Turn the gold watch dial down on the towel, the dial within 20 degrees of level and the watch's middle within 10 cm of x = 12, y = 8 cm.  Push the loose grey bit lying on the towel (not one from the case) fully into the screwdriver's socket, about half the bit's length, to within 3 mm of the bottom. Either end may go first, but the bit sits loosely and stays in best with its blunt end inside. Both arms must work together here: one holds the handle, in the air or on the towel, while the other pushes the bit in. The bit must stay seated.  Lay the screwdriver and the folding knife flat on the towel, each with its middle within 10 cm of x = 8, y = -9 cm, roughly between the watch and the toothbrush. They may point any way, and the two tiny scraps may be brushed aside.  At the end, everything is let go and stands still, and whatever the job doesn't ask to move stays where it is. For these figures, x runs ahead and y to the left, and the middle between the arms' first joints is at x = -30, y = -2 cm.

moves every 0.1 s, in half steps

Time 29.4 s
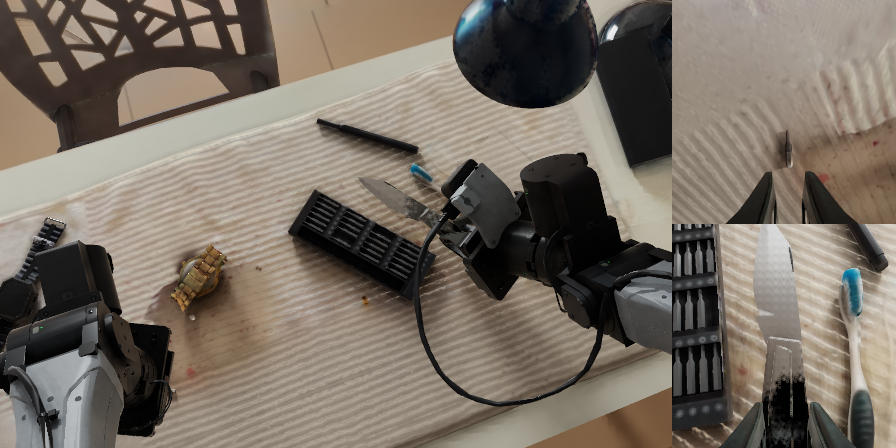C572 R535701315446575539561502579024 L454697268501600500507500600016

R499522510503504497490
R499526508503504497490
R499522508503504497490
R502522507503504497490
R503522503503504497490
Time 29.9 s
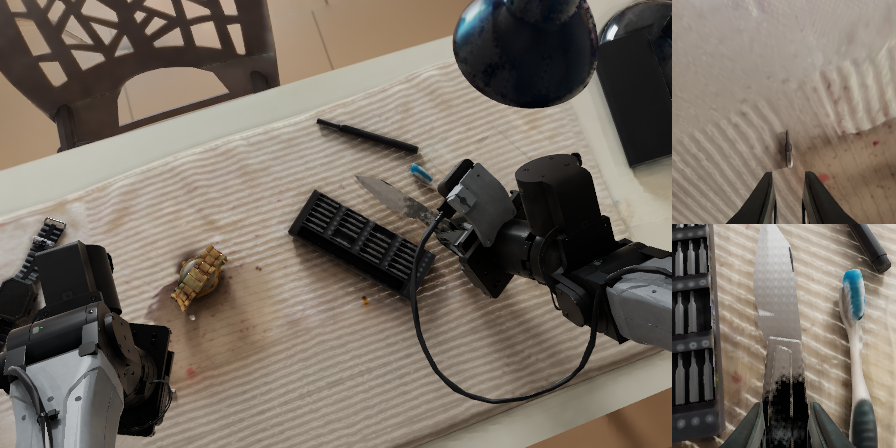C572 R534702316446574540561501579024 L454697268501600500507500600016

R504522501501504496490
R504520499502504494490
R505522498500504494490
R505520498500504494490
R505520498499504496490
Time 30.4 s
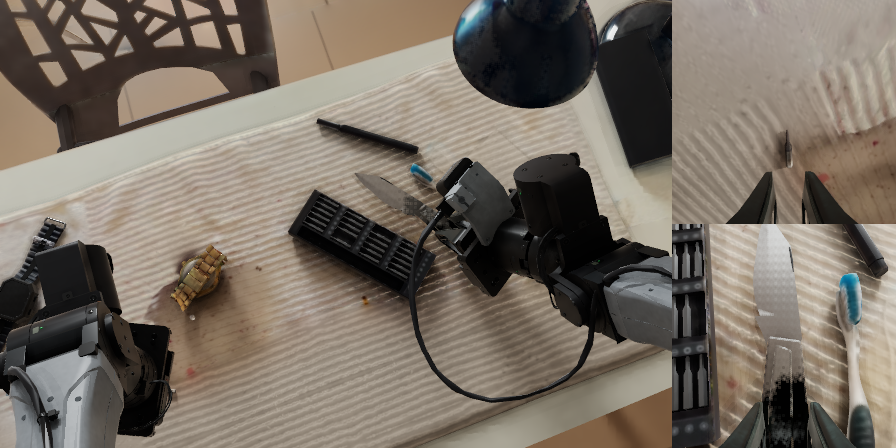C572 R534703317447574541561500579024 L454697268501600500507500600016

R506518496
R506514496
R503506499
hold
hold
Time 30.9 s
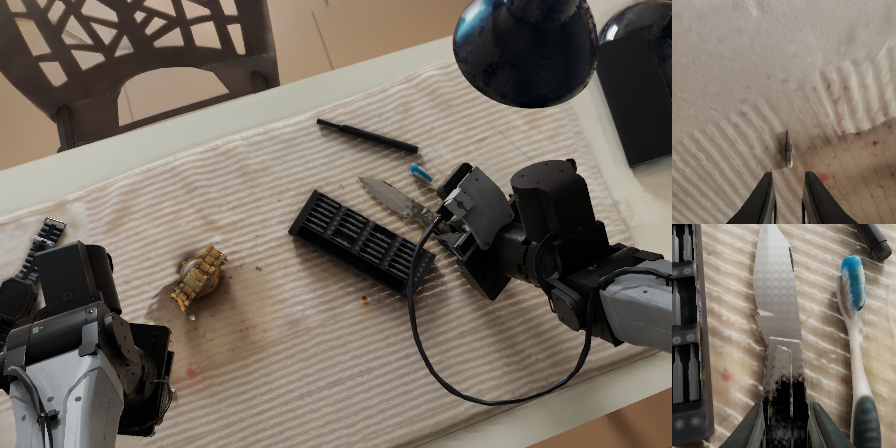C572 R535705316448575542562499578024 L454697268501600500507500600016

hold
hold
hold
R499500497500500500514
R499500497500500500510
R501502498500500500506
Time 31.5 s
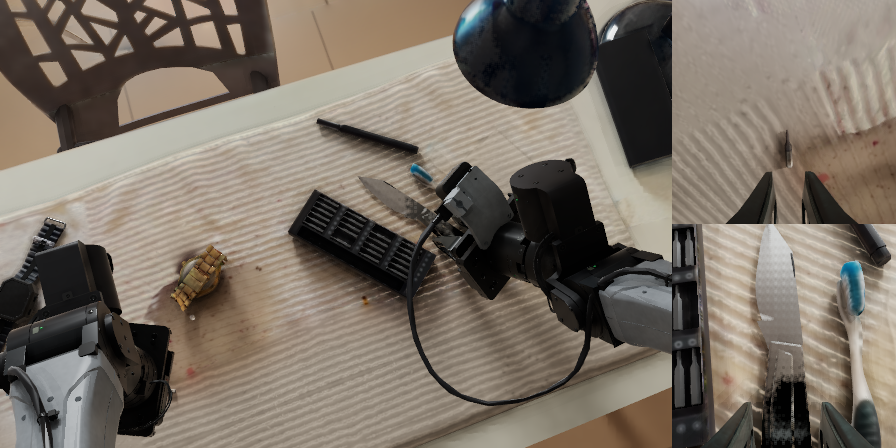C572 R534705317448574542562499578034 L454697268501600500507500600016

R503502499
R503504497
R503504497
R503504497
R503504497
R503504497
R503498499
R503492499
R503476499
